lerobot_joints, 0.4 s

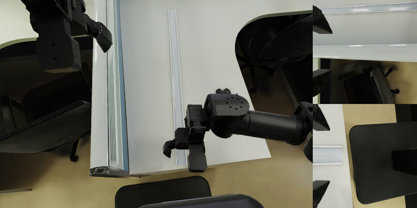R joints -53 -48 78 -121 15 -11 93, 234 -83 49, -26 3 -97, 11 99 0, 95. L joints 42 145 65 -81 18 -48 -86, 475 161 433, 31 0 -95, 0 100 0, 72. Camera 158 29 791, 39 -4 -92, -11 -99 0
{"right_j1.pos": -52.6, "right_j2.pos": -47.9, "right_j3.pos": 77.9, "right_j4.pos": -120.6, "right_j5.pos": 14.9, "right_j6.pos": -10.6, "right_j7.pos": 92.6, "right_grip.pos": 88, "left_j1.pos": 41.9, "left_j2.pos": 145.5, "left_j3.pos": 64.9, "left_j4.pos": -80.8, "left_j5.pos": 18.0, "left_j6.pos": -48.5, "left_j7.pos": -86.1, "left_grip.pos": 67}

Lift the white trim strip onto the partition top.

{"right_j1.pos": -51.6, "right_j2.pos": -46.9, "right_j3.pos": 80.5, "right_j4.pos": -116.4, "right_j5.pos": 18.3, "right_j6.pos": -13.4, "right_j7.pos": 89.2, "right_grip.pos": 70, "left_j1.pos": 41.9, "left_j2.pos": 145.5, "left_j3.pos": 64.9, "left_j4.pos": -80.8, "left_j5.pos": 18.0, "left_j6.pos": -48.5, "left_j7.pos": -86.1, "left_grip.pos": 66}
